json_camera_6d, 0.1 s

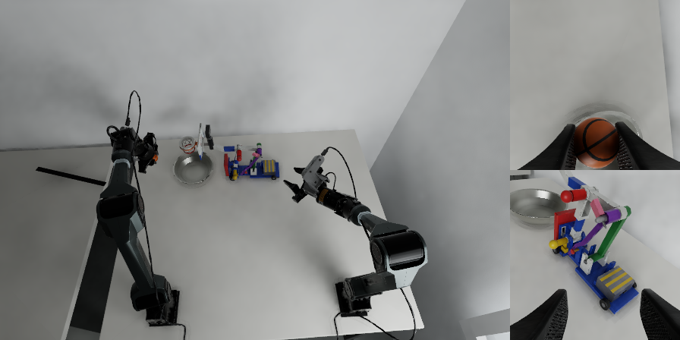R 132 25 1012, -64 -32 70, 63 -74 24, 56. L -378 -46 1088, 2 20 98, 15 -97 20, 31. Camera 1029, -1 -57 -82
{"right": {"position": [0.132, 0.025, 1.012], "rotation": [-0.438, -0.594, -0.674, 0.635, -0.736, 0.236], "gripper": 0.056}, "left": {"position": [-0.378, -0.046, 1.088], "rotation": [-0.989, -0.142, 0.045, 0.148, -0.969, 0.200], "gripper": 0.031}}

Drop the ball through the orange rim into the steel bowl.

{"right": {"position": [0.133, 0.025, 1.012], "rotation": [-0.438, -0.595, -0.674, 0.635, -0.735, 0.237], "gripper": 0.056}, "left": {"position": [-0.377, -0.057, 1.060], "rotation": [-0.887, -0.458, 0.058, 0.461, -0.872, 0.162], "gripper": 0.000}}
